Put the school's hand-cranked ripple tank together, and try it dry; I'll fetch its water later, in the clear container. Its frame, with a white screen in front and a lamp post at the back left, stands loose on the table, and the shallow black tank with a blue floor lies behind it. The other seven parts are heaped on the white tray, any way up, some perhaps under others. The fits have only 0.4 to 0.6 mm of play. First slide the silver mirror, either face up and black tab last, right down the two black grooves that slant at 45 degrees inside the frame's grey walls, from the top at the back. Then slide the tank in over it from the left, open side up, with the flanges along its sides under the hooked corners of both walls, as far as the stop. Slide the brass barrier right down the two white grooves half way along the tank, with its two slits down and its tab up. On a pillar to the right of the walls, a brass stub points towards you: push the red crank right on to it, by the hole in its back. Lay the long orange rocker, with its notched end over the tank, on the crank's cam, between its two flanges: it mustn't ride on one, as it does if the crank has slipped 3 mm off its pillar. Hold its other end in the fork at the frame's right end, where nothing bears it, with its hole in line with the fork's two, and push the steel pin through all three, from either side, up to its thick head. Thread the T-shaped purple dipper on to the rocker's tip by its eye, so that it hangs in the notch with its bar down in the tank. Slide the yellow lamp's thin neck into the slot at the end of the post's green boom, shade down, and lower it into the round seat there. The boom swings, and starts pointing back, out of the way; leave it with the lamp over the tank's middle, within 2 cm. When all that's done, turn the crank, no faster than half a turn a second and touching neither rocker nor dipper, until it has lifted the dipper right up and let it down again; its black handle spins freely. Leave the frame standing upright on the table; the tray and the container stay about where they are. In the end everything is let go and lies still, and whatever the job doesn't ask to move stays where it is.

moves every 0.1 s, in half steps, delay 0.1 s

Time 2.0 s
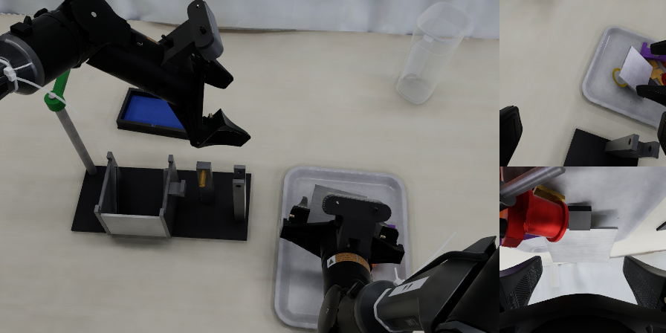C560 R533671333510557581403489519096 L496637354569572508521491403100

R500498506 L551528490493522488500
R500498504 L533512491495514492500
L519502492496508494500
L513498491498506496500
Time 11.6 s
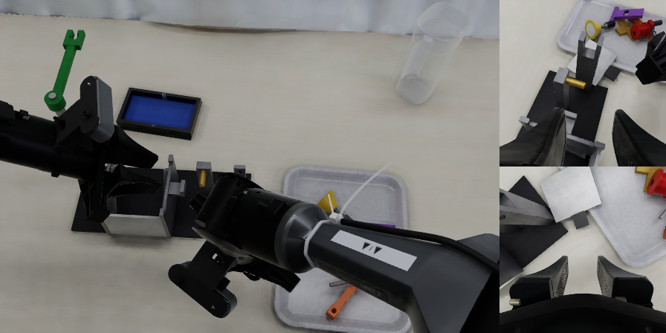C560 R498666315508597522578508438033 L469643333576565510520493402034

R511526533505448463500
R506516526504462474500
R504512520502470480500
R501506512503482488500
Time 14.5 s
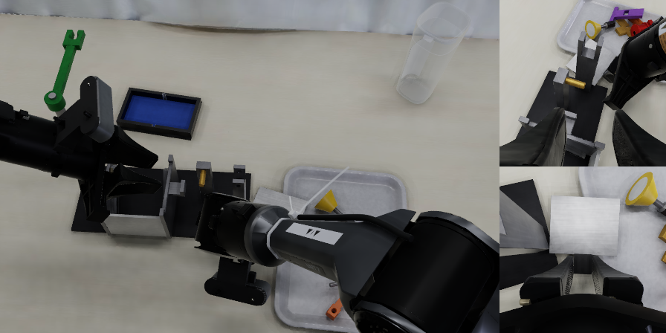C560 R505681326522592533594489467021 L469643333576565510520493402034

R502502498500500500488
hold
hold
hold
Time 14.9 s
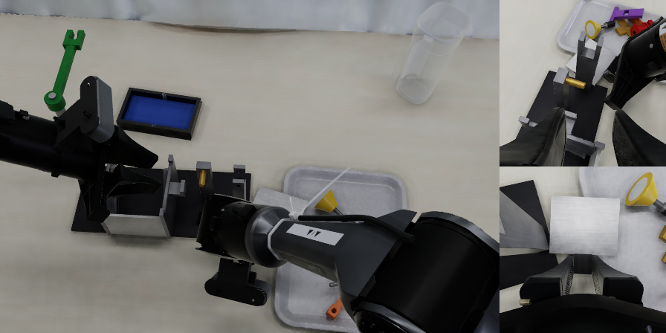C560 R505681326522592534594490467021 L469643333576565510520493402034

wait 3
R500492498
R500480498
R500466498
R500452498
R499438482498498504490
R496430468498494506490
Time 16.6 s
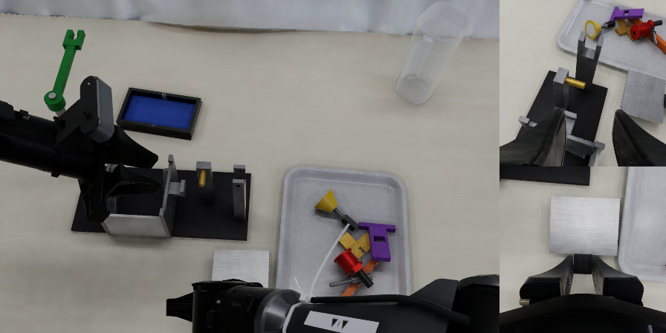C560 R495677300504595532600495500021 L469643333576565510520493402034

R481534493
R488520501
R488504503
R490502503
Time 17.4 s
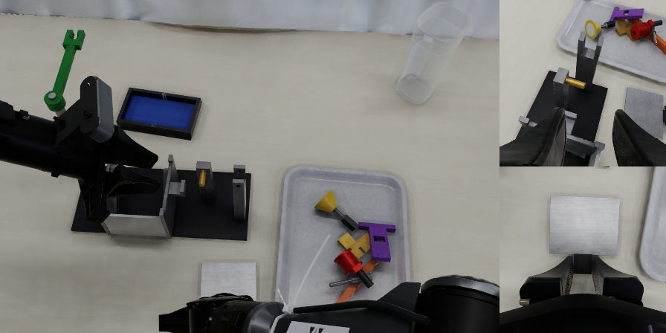C560 R491683297499595532600499505021 L469643333576565510520493402034

R492500499
R492500499
R492500501
R494500500
R494500500
R494500500
R496500500
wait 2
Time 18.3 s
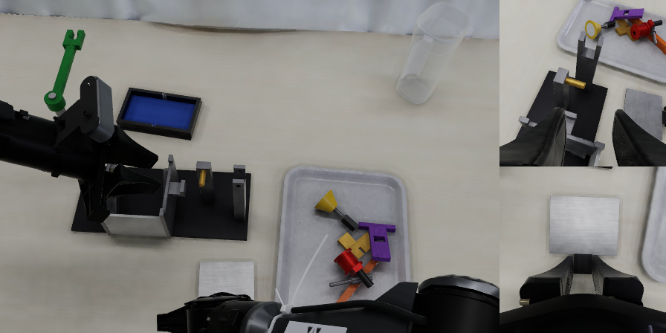C560 R490683298499595532600499505021 L469643333576565510520493402034

R500500498500500500514
R500500500500500500511
R498500500500500500508
R498492502
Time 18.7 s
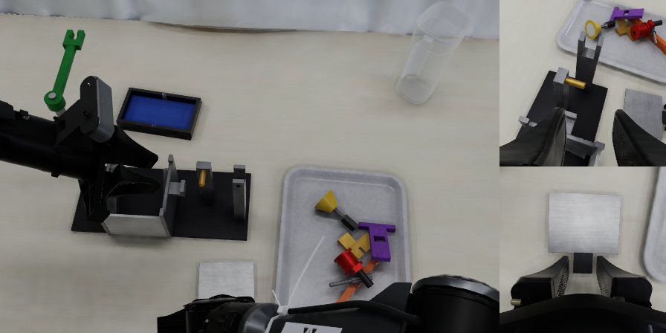C560 R490684297500595531600499506032 L469643333576565510520493402034

R498492502
R500494502
R500494502
R498494502
R498494502
R498494502
R498496500
R498496500
R498496500
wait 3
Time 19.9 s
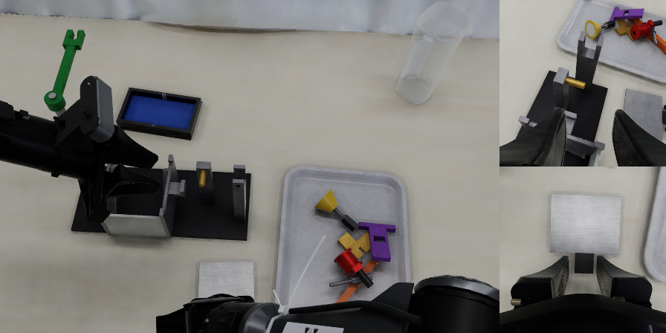C560 R490684297499595532600499506032 L469643333576565510520493402034

hold
R500486496
R499472492
R503450488
R507436483
R519454485496510502500
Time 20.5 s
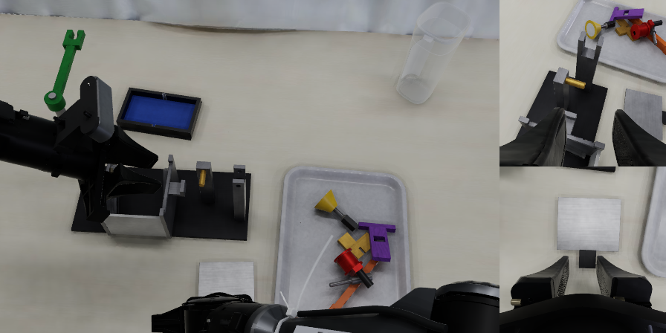C560 R489678296497595532600501506032 L469643333576565510520493402034

R529476488492520507500
R541496485489534513500
R553506482485544517500
R555506482484550521500
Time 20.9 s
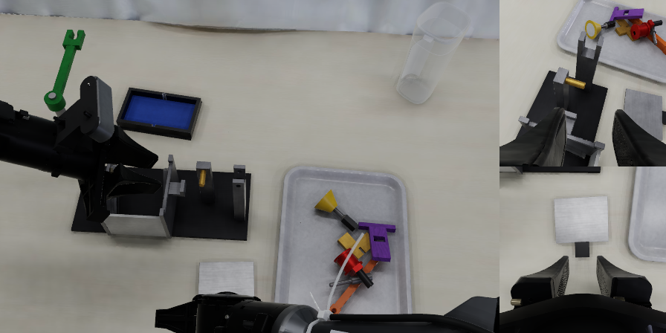C560 R492672294495595530600507495032 L469643333576565510520493402034

R553504484484552523500
R552502492486552521500
R552502498485554519500
R553500508487554517500 L511514485503514510500
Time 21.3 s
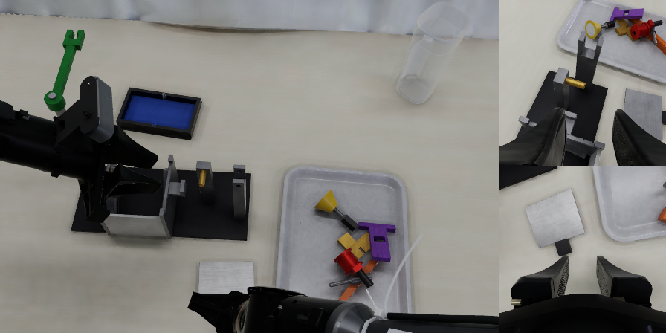C560 R500671292490596525593518468032 L469643333576565510520493402034

R555500514489556515500 L522526470505528518500
R558498518491556515500 L533542453512546531500
R558498518491556515500 L536550447519560539500
R558500518491556515500 L534552449527566542500
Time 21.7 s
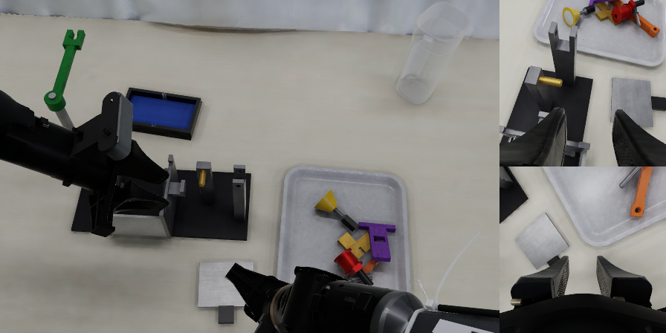C560 R507670295489597523580523444032 L472646328572569502508495400034

R557500516491556515500 L531552454529566542500
R553498516493556515500 L527546462533566540500
R549494516493556515500 L526542468535566537500
R540488523495556516500 L526542468537568535500
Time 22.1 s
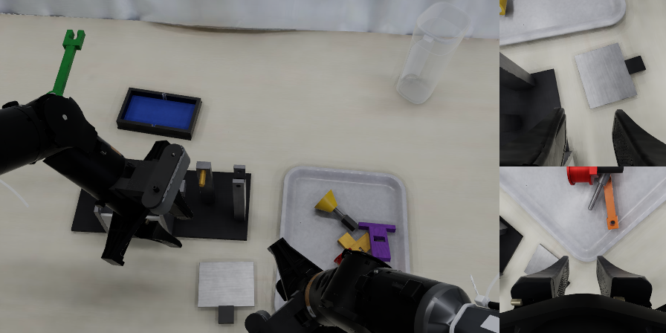C560 R516668299487596524554527420032 L478656317550586486464506407034

R534482527497556518500 L526542468537568533500
R531476534499556518500 L525544462535568533500
R527470536500556520500 L525544460535568533500
R525466540500556520500 L525542460537568531500
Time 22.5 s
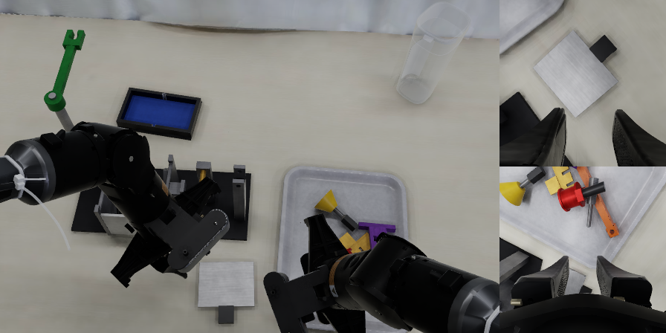C560 R522664304485595528525531408032 L481663308526595485429509431034

R525460542502556522500 L529538464538568529500
R527458542502556522500 L534532467540570523500
R529458540502554522500 L540526469540570521500
R531458538502554522500 L540518475535562513500
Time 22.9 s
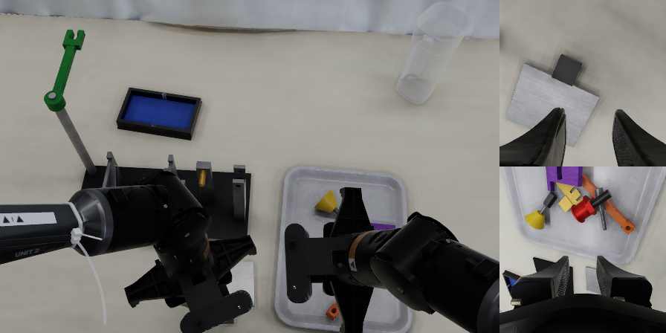C560 R525658311483592535493534406032 L484670299505600496406503466034

R533458538502554522500 L540512479531554510500
R537456537502554524500 L537506487524540504500
R539454535502554524500 L533504491520530500500
R541454533502554524500 L528500498514518497500
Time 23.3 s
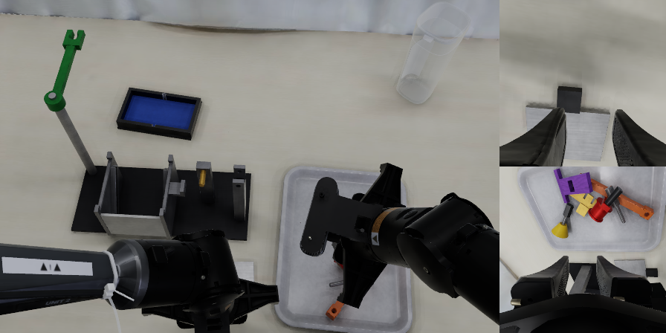C560 R530651317483589542466534413032 L487673295498600508400498492034

R541454531502552526500 L522496502510510495500
R542452529504552526500 L518496505506504494500
R544452529504552526500 L516496505504504494500
R546450527504552528500 L516496505504502494500
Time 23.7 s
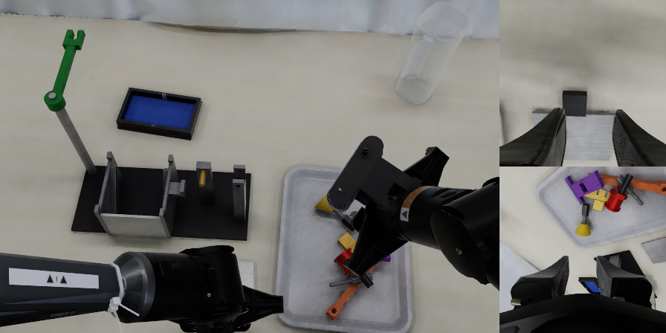C560 R537643323485585550435529430032 L489674294497599512400497499034

R548450524504552528500 L516496505504502496500
R548450520506550530500 L514496505504502496500
R550448518506550530500 L510496503
R551448516508550529500 L504498502
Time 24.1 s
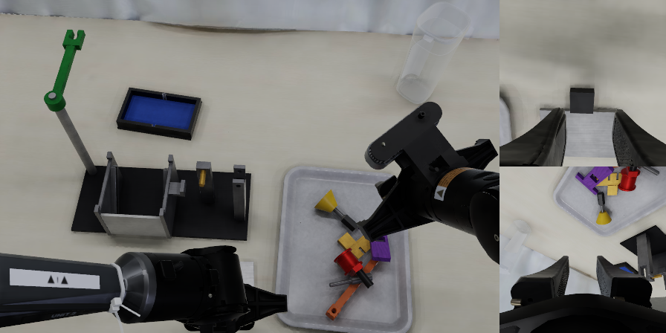C560 R545634327487581557415520452032 L490673295499599514400499500034

R551446514508550529500
R545454511506544526500
R541460507506538524500
R530472504503528518500
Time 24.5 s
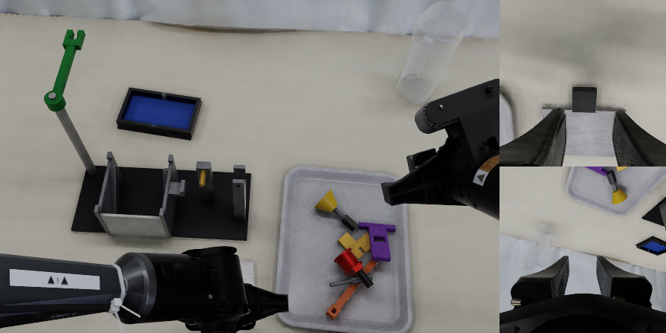C560 R552626329491576564403509476032 L491673295500599514400500500034

R524480502503520514500
R514488501501512508500
R508494501500508504500
R504498500
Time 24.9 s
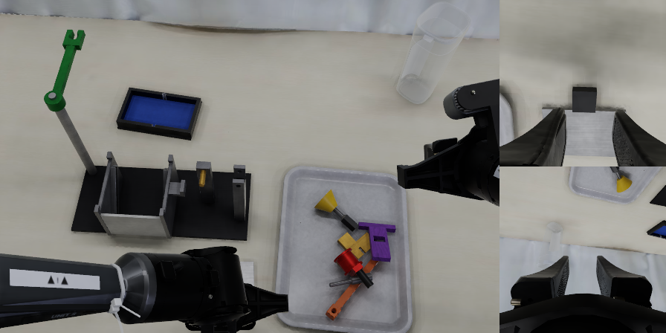C560 R556623329493575566401503487032 L491673295500599514400500500034

hold
hold
hold
hold
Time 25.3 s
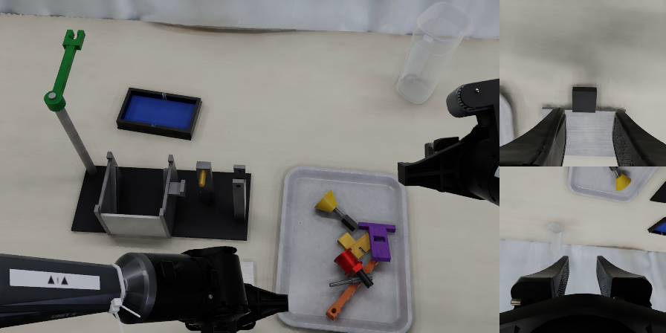C560 R556623329493574566401501488032 L491673295500599514400500500034

hold
hold
hold
hold
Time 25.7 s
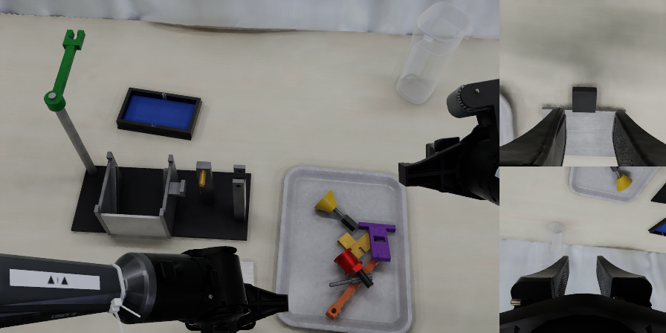C560 R556623329494575566401502489032 L491673295500599514400500500034

L504518504
L507536508
L505550510
L501554510
L497544508
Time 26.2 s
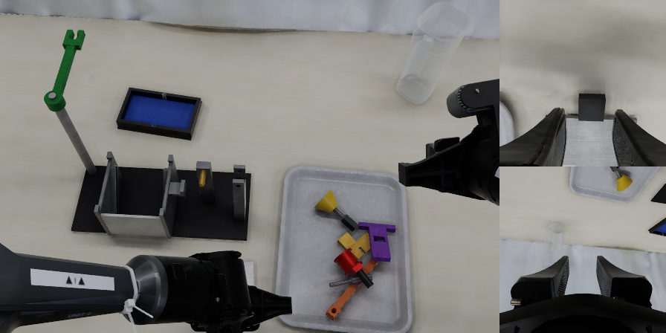C560 R556623329494575566401502489032 L492678295501599515400501501034

L490534505
L488522505
L486514503
L486512503
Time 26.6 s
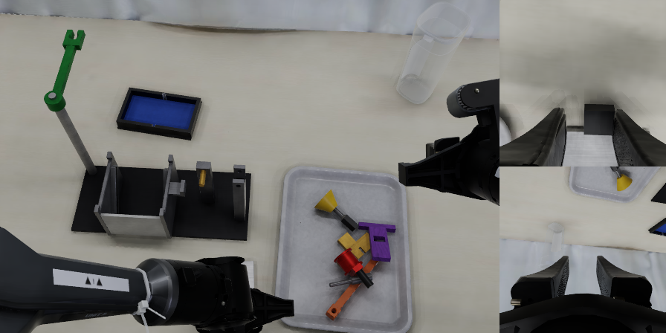C560 R556623329494575566401502489032 L493681296502599515400502501034

L486512503
L486512503500496502476
L486512503500496502476
L490512503500498502487
